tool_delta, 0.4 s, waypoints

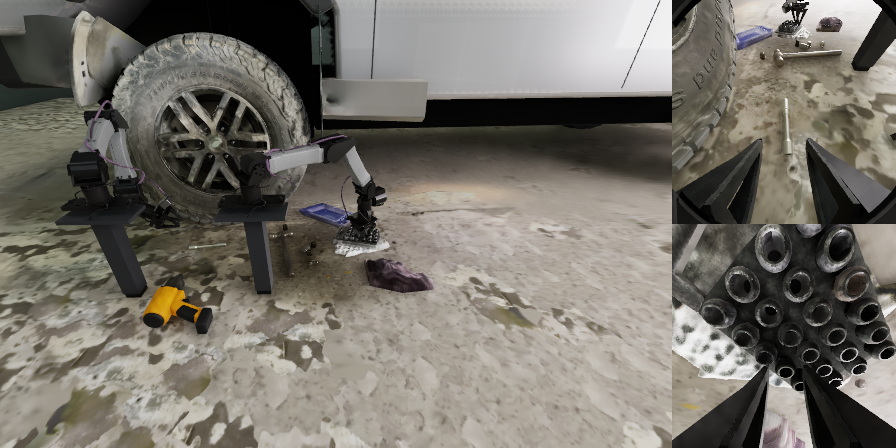R 121 744 1143, 2 100 2, 82 -3 58, 33. L -653 649 1107, 85 52 13, 15 0 -99, 45. Camera 789, 0 51 86, 100 0 0

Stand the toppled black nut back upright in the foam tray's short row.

R488520466497501499501 L500500500500500500499
